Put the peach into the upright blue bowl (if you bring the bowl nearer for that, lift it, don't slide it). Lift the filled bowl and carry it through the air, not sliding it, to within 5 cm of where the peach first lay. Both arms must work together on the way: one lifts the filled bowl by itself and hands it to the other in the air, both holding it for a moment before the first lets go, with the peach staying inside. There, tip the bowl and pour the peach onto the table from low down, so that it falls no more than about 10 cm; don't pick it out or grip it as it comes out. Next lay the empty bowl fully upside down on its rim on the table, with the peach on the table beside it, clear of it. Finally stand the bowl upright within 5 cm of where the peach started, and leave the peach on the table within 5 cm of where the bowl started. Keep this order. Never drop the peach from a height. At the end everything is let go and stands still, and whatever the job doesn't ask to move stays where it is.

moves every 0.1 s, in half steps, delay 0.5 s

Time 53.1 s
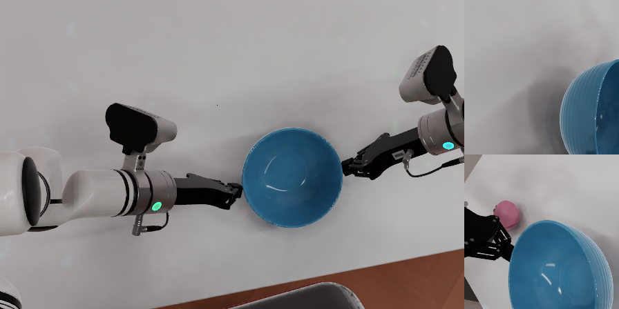C577 R540753302433573485549558565000e583647291 L503753295567573513570442459000e449640274

R497508497 L506506502
R496504499 L506502502
R496500499 L506498502
R496496499 L506496502
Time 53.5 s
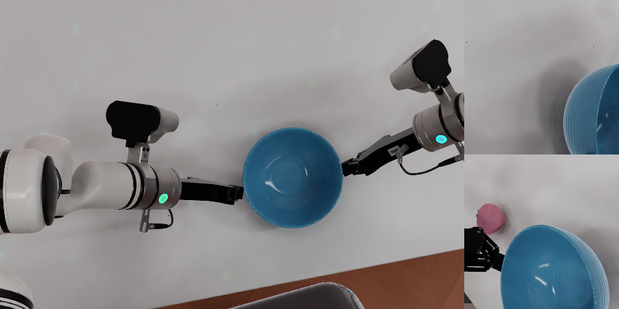C577 R540755303436575483556561556000e580648291 L503754295565575509574440470000e452640275

R496496499 L503496503
R496496501 L503496503
R495496505 L503496503
R495496503 L504496501
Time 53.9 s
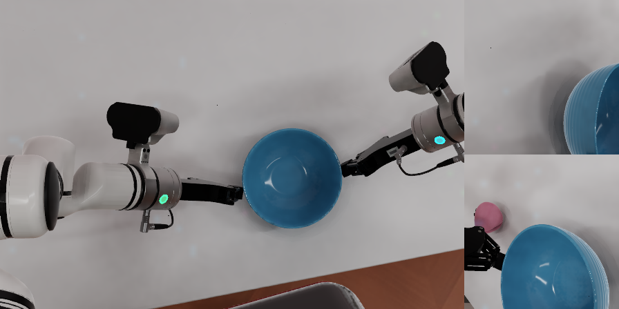C577 R540756302436575482556561556000e581650290 L503756295565575509574440470000e452641274

R496498501 L504498501
R496498501 L504498501
R496498499 L503498503
R497498497
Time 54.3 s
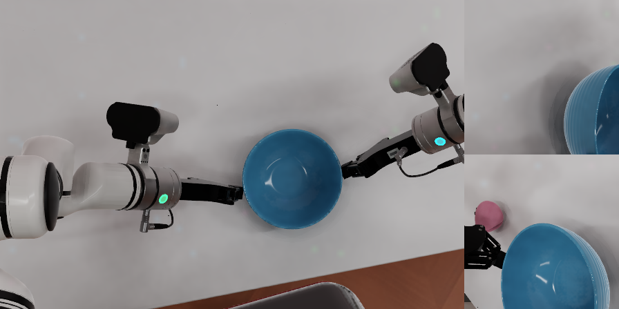C577 R540756302436575482556561556000e581650290 L503756295565575509574439470000e452642274

hold
L504498499
L502498499
L502498499
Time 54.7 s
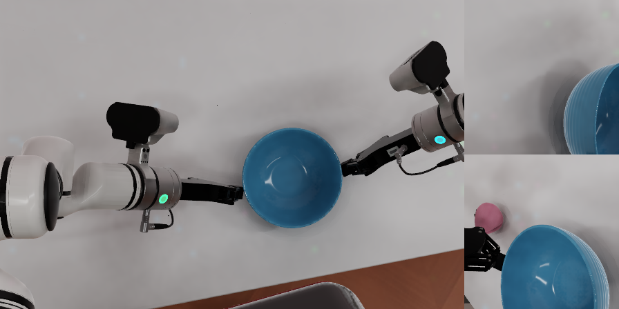C577 R540756303436575483556561556000e581650290 L503756295566575509574439470000e452642274

L504498499
L504498499
L502498499
R502498501 L501498498
R508498502 L497496497
R517490505504500499500 L488494497
R526486503507500496500 L478492496
R530472510516500486500 L468476495
R529460514525498478500 L460462493
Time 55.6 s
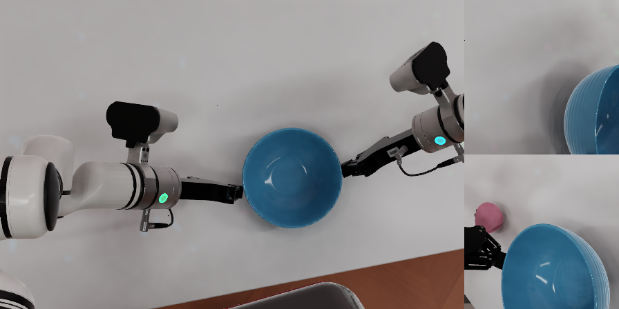C577 R540756302436575482556561556000e581650290 L503756295566575510574439470000e452641274

R521454520529498477500 L453446497501500502540
R520458526529498477500 L447440498501500502540
R505480528527498476534 L435448495499498504540
R489496532524498480534 L432462492499498504534
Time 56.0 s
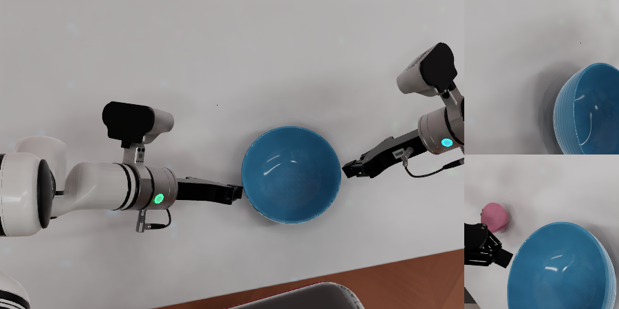C577 R542753302436575485555559559000e581644292 L502753294567574509572438470000e450639275

R490504520516500486526 L444478493501500504521
R495508517514500485507 L454482494501500504510
R496510515512500485500 L457486490
R492508512509500488500 L457488492
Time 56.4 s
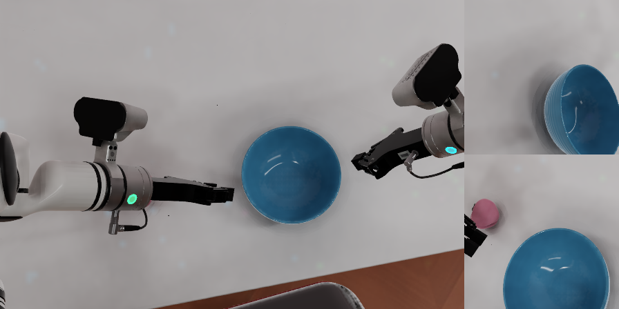C577 R543745305449586501560535572007e578623298 L493740293568573509572437470041e445629277

R498510508507500489500 L464490494
R498508506507500491500 L469494493
R502506501504500495500 L475498493
R502506501504500495500 L477500494
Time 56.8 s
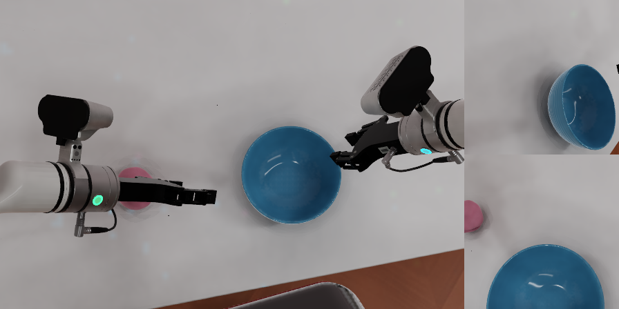C577 R538745310456589511561521576033e575618299 L485735291567573510572438470061e441623276

R503506503504498493500 L477500494
R497506503504498493500 L475500493
R499506504506498493500 L475500493
R499504502504498495500 L477500492
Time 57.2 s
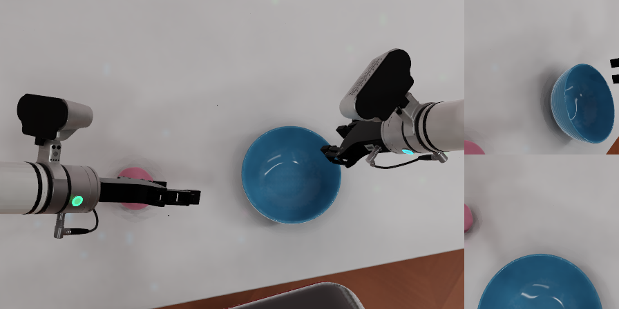C577 R536746311459590516562515577033e571618299 L481733291567573510572438470061e439621276

R502504499 L483504493
R507504498 L487506494
R509504496 L488506497
R511502499 L488506497
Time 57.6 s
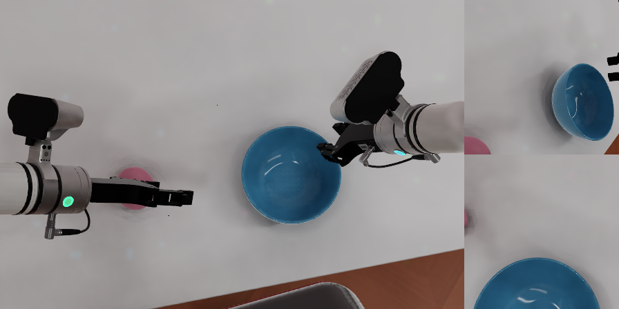C577 R535747313462590520562509578033e567618299 L479731291567573510572438470061e438620276

R511502499 L489508495
R511502499 L492506498
R506502500 L494504498
R504502499
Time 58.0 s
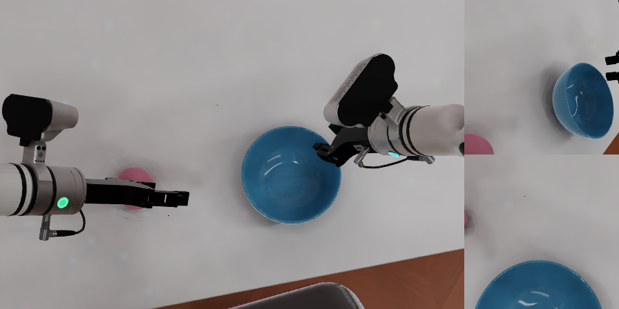C577 R534747313462591520562509578033e564618299 L478731290567573510572438470061e437619276

hold
hold
hold
hold
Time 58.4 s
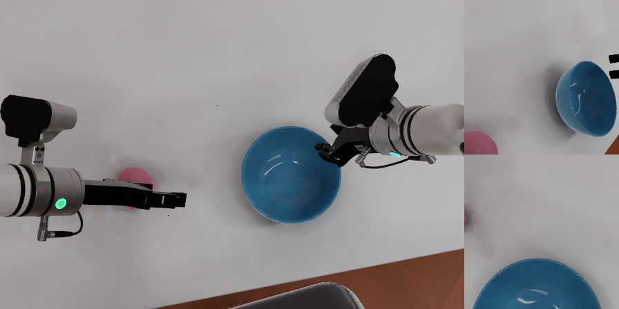C577 R535747313463591519562508578033e565618299 L477732290566574510573438470061e437619276

R495518505
R490532508
R486534505
R492522500
R494518500
R494518500
R492518500
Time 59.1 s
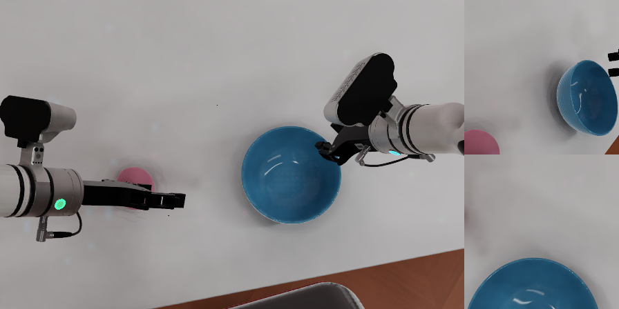C577 R534750314463591520562508578033e564620299 L477732290566574510573439470061e437619276

R494516500
R494516500
R494516500
R494514498
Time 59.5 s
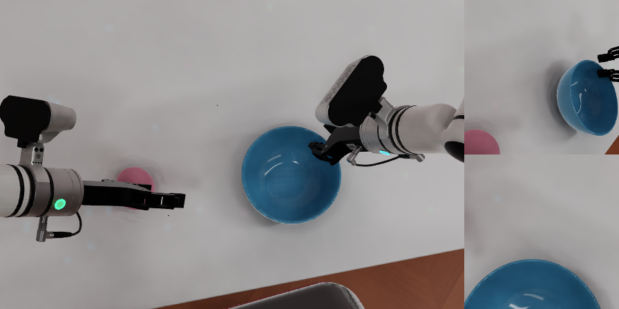C577 R533754315464591520562508578033e564624298 L477732290566574510573439470061e437619276

R496510499
R499504498500502500467
R499502498500502500467
R496500499500500500479
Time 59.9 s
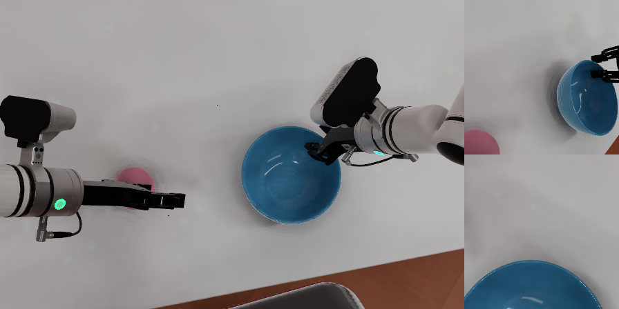C577 R532757315464591520562508578033e564627298 L477732290566574510573439470061e437619276

R496498501500500500495
R498498501500500500495
R498500499500500500495
hold
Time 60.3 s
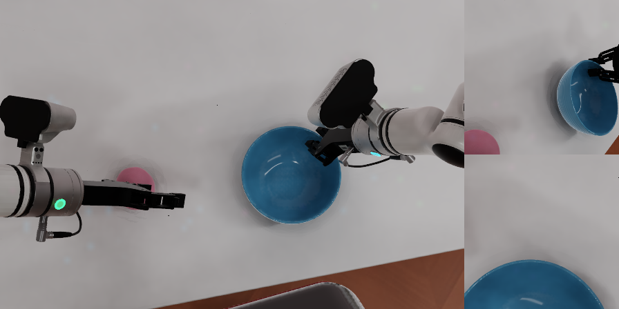C577 R532758315464591520562508578005e564629298 L477732290566574510573439470061e437619276

hold
hold
hold
R501488502
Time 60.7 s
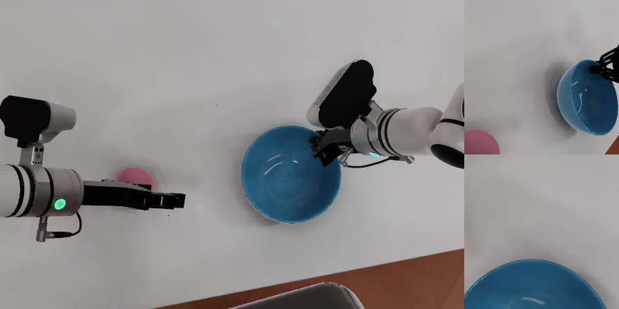C577 R531758315464591520562508578005e564628298 L477732290566574510573439470061e437619276

R503476503500502500495
R519458514502510501495
R533448522502518501495
R551458535502526501495
R559472541502528501495
R548486528500522500495
R548504523500520500495
R548514523499522502495
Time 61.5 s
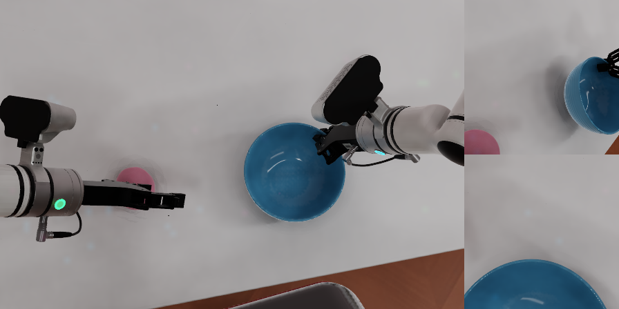C577 R535752316466591522567508574005e565623298 L477732290566574510573439470061e437619276

R548514523500520500495
R533520515500512500495e509520498
R520526510500508500495e502526499
R512528501
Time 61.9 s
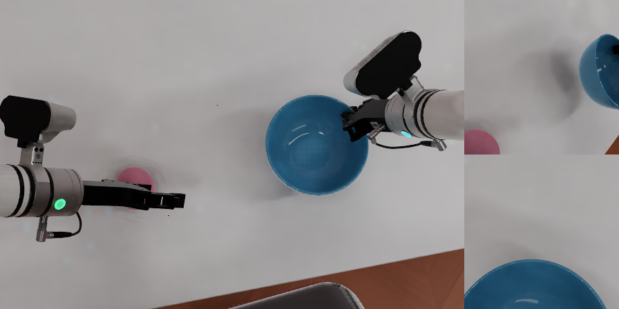C577 R543748322469591527576507564005e570619299 L477732290566574510573439470061e437619276

R510522501500504500495
R510518501
R506514502500504500495
R504514499
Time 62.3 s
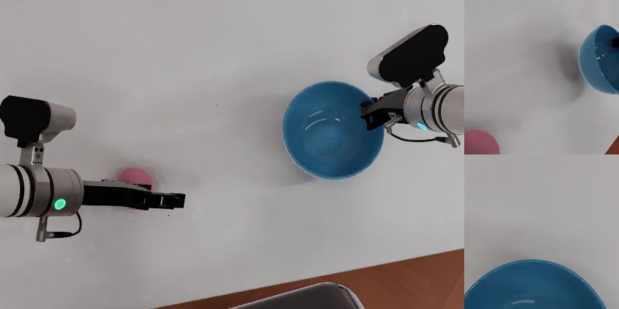C577 R551751326472591531583508555005e574622299 L477732290566574510573439470061e437619276

R502514499
R502516499
R502514499
R503510497
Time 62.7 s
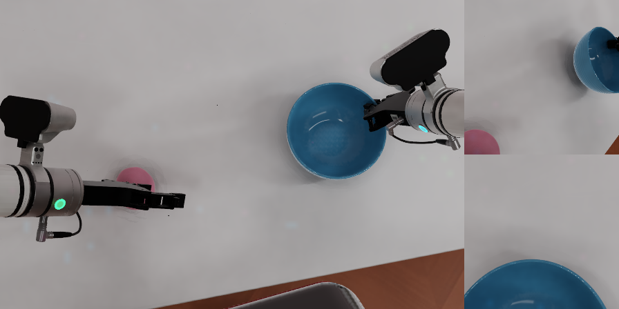C577 R552755327472591532584507553005e575627298 L477732290566574510573439470061e437619276

R502504499
hold
hold
R501502498498502499529
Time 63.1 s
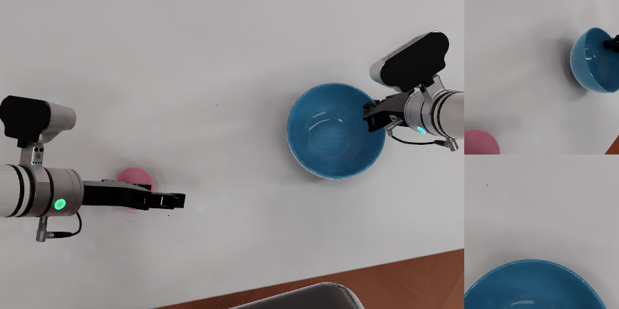C577 R553758327472591532585507553005e575629298 L477732290566574510573439470061e437619276

R501502498498502499529
R500500500500500500523
R499500502500500500506
hold
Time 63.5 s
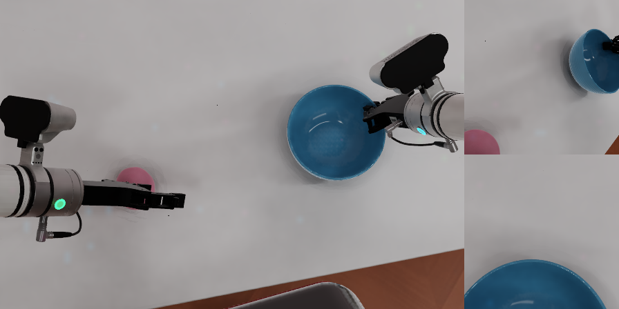C577 R553758327472591532585507553005e575629298 L477732290566574510573439470061e437619276

hold
hold
R507480491
R512462485
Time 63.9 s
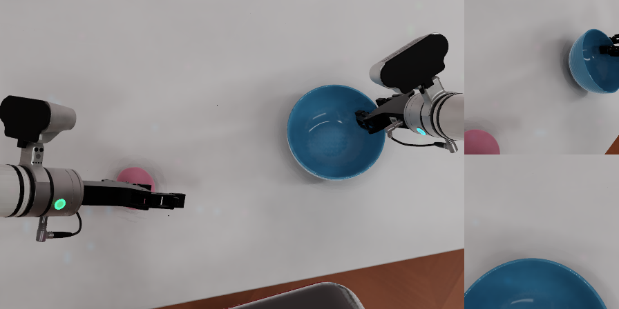C577 R553758327473591532585507552033e575629298 L477732290566574510573439470061e437619276

R521430483
R524408480
R534402482504500501528
R539404486504500501528
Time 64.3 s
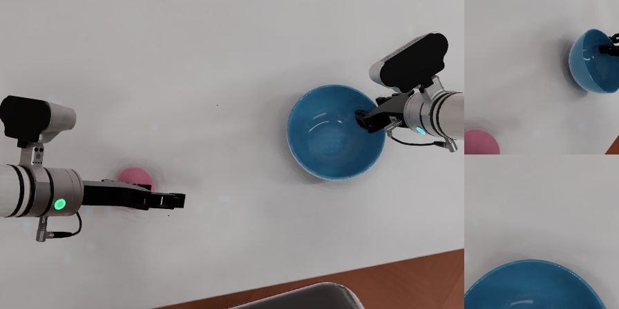C577 R553758326473591531585508552034e576626298 L477732290566574510573439470061e437619276

R540428490502502501518
R532446498
R519472499
R508490502
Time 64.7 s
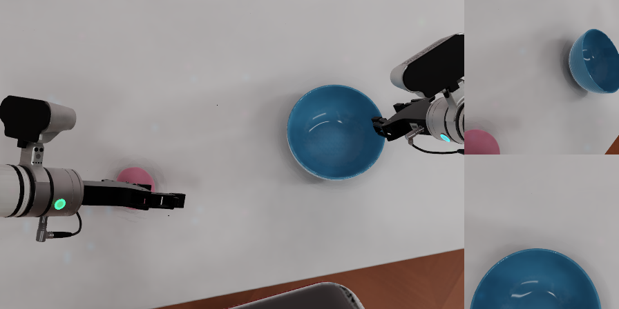C577 R558742320473591531585508553043e578614298 L477732290566574510573439470061e437619276

hold
hold
hold
hold
